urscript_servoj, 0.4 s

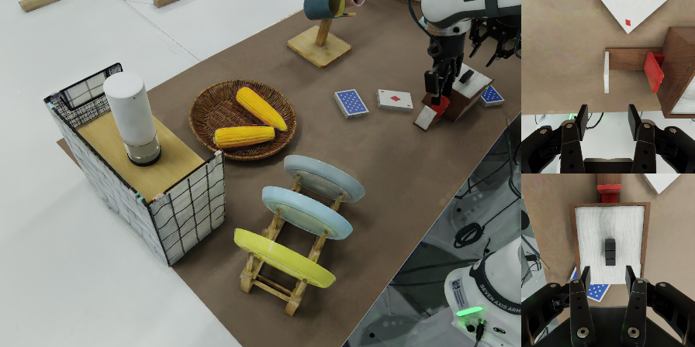R joints 11 -15 29 -134 9 120 -51, 343 -65 158, 0 -1 -100, 100 -8 0, 46. L joints -21 1 -13 -121 -11 100 -23, 353 108 119, -41 4 -91, -8 -100 -1, 52. Camera 246 960 732, 35 -45 -82, -72 -69 7
servoj([0.1858, -0.2584, 0.5038, -2.3419, 0.1586, 2.0911, -0.8824]) # right
rq_move(123) # right
servoj([-0.3656, 0.0252, -0.2229, -2.1118, -0.1996, 1.7536, -0.4056]) # left
rq_move(105) # left

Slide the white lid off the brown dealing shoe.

servoj([0.1864, -0.2536, 0.5054, -2.3418, 0.1675, 2.1001, -0.8963]) # right
rq_move(124) # right
servoj([-0.3675, 0.0219, -0.2233, -2.1158, -0.2114, 1.7671, -0.4017]) # left
